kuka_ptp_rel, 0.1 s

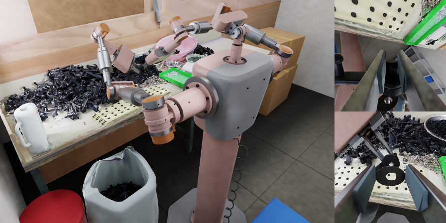R joints 17 104 10 -82 57 93 85, 480 75 243, 74 15 -65, 17 -99 -4, 39. L joints -158 -99 106 -58 -68 117 -82, 541 90 189, -34 -64 -69, 58 -72 39, 14. Camera -487 752 740, 63 -53 -56, -64 -77 0

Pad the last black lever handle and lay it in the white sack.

R: PTP_REL {A1 -0.32, A2 0.04, A3 -0.22, A4 0.78, A5 -0.29, A6 -0.61, A7 -0.55}
R: GRIP(36.3)
L: GRIP(0.0)
